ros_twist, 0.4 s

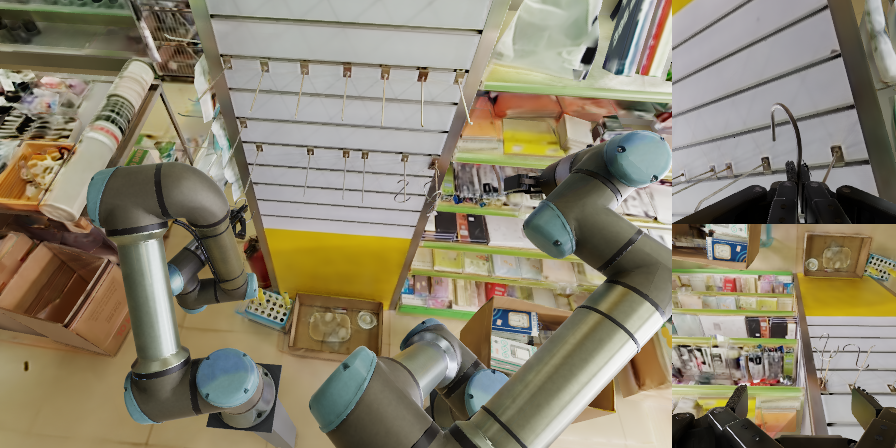R 378 -330 1587, 50 0 -86, -1 100 0, 87. L 495 366 1269, 90 -40 -15, 43 88 23, 4. Camera -165 45 2235, 55 3 -84, 8 -100 1

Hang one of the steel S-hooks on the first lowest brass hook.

right_twist: {linear: {x: 0.000, y: 0.000, z: 0.000}, angular: {x: 0.00, y: 0.00, z: 0.00}}
right_gripper: {position: 0.088}
left_twist: {linear: {x: 0.081, y: -0.007, z: -0.002}, angular: {x: -0.05, y: -0.12, z: 0.00}}
left_gripper: {position: 0.000}
